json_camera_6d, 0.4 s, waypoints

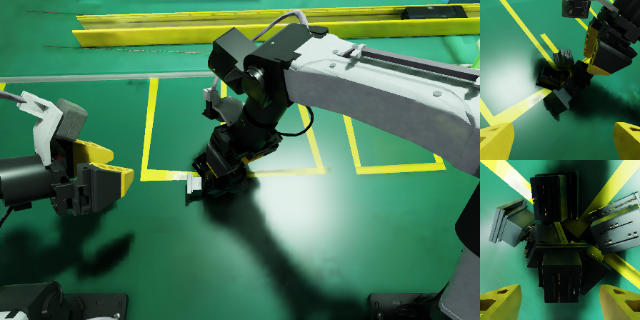R -12 6 522, -33 56 76, 75 -34 57, 54. L -187 7 423, 71 -15 69, 68 37 -63, 71. Camera 563, 0 -39 -92
{"right": {"position": [-0.012, 0.006, 0.522], "rotation": [-0.572, -0.759, 0.310, 0.752, -0.335, 0.568], "gripper": 0.054}, "left": {"position": [-0.187, 0.007, 0.423], "rotation": [0.163, -0.915, -0.369, 0.683, 0.374, -0.627], "gripper": 0.071}}

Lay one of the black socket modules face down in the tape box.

{"right": {"position": [-0.016, 0.015, 0.532], "rotation": [-0.571, -0.758, 0.315, 0.753, -0.330, 0.568], "gripper": 0.053}, "left": {"position": [-0.187, 0.007, 0.423], "rotation": [0.163, -0.915, -0.369, 0.683, 0.375, -0.627], "gripper": 0.070}}
